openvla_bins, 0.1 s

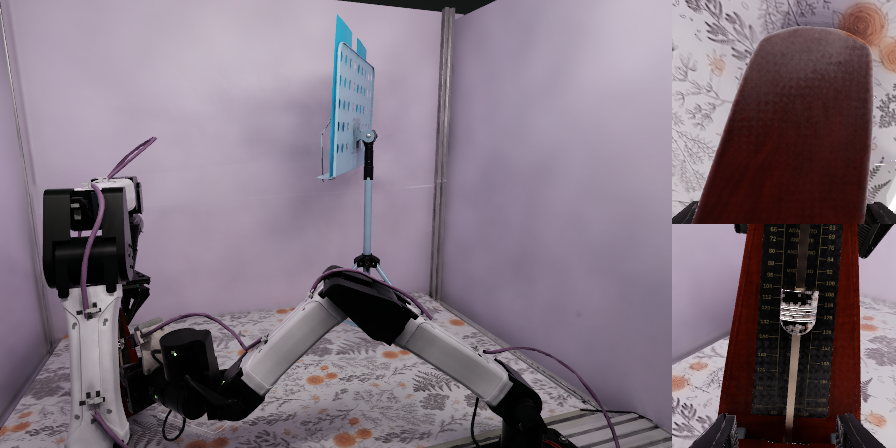R -358 253 749, -80 -5 60, 60 -18 78, 32. L -421 183 793, -17 98 11, 57 1 82, 52. Camera 531, 0 -98 -20

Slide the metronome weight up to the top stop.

128 128 128 128 127 128 88 128 128 128 128 128 128 113
